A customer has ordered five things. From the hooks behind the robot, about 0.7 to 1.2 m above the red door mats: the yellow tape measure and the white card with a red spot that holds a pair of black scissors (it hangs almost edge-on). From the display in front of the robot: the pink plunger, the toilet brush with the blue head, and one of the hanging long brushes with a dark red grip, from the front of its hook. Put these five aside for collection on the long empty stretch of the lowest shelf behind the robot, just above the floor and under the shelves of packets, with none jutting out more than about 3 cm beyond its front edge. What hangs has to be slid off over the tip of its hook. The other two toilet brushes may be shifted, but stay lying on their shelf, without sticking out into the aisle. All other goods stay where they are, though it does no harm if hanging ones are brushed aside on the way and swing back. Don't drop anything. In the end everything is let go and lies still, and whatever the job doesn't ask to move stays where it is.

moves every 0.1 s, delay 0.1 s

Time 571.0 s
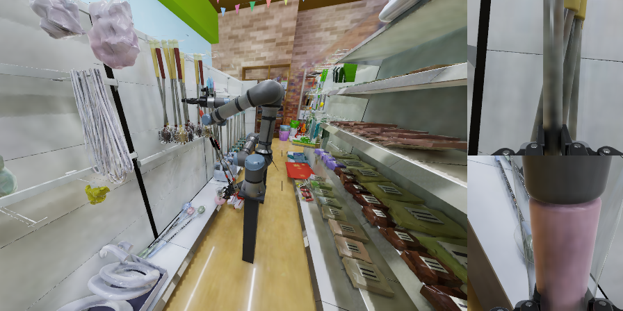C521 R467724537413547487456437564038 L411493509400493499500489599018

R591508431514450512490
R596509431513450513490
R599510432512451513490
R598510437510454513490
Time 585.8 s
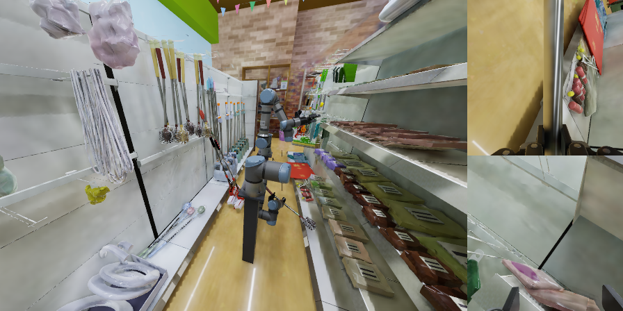C521 R689526564597479506492442419079 L627728519558551564551417520018

R548450598516481489500 L561520396486530504490
R550457601517482491500 L555520392487532505490
R551465604518484494500 L547521389487534505490
R551471606519485496500 L540522386488535505490
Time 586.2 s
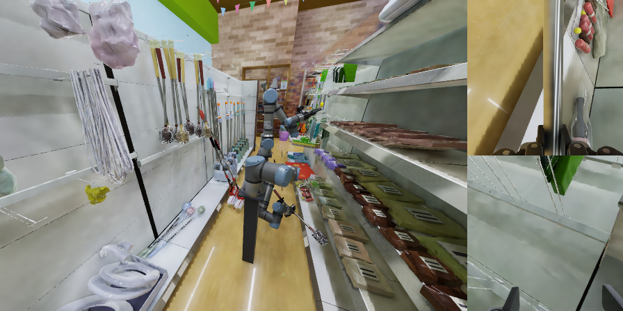C521 R701514587593468518501453412079 L642733494569559541558420516018

R548478609519487498500 L532523384488537504490
R546484611518488500500 L525525383489538503490
R542490613518490502500 L528527391490535501490
R539494615517492504500 L533530399491532500490
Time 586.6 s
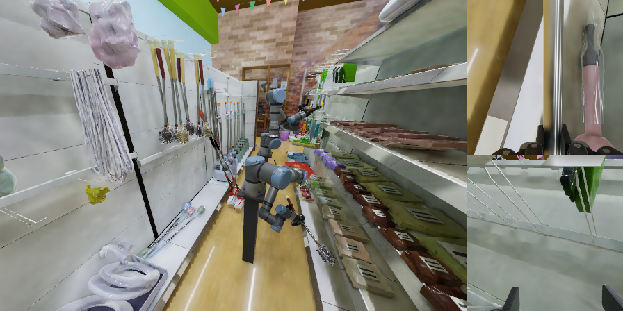C521 R713507613590462523510467406079 L652739467575564513564424505018

R534498617517494505500 L546531416494523500490
R530500618516495506500 L558530430496516500490
R524503614516497507500 L569530444497509500490
R520504610515498507500 L576530454498505500490
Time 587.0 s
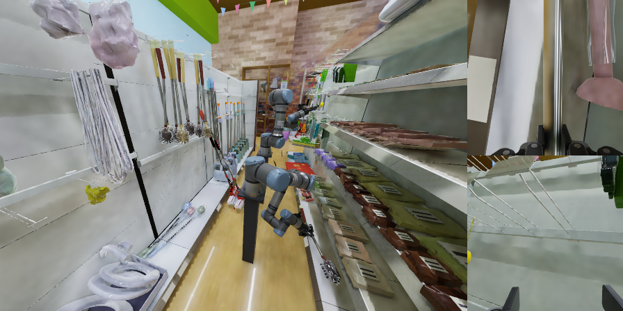C521 R721506641590462523517481403079 L662746446576565492565424496018

R515505596514499507500 L581529461
R511505584513500506500 L582529464
R508505565510500505500 L575527469
R505504550508500504500 L565526473
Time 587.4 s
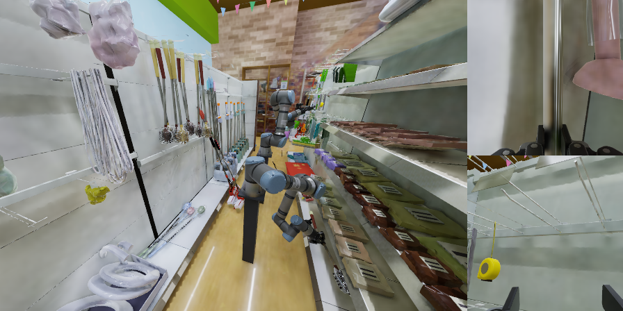C521 R725507664591465519518494402079 L680754436576565489564424495018

R503503533505500502500 L550524479
R502502520503500502500 L537523485
R502502512 L525520490
R501501506 L517519493
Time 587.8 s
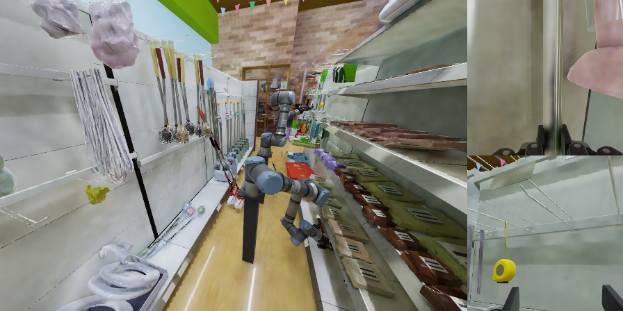C521 R726507673592466518518499402079 L694760431576565489564424495018

R501501504 L510514496
R501501502 L506509497
R501501502 L503505499
R501501501 L501502499
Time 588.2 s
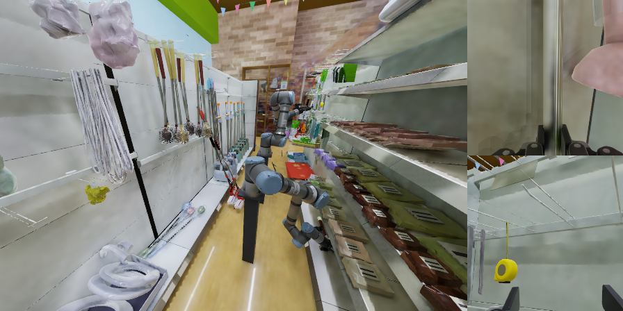C521 R726507674593466517518500402079 L697763430576565489564424495018

hold
hold
hold
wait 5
R504500508 L500500500500500500516
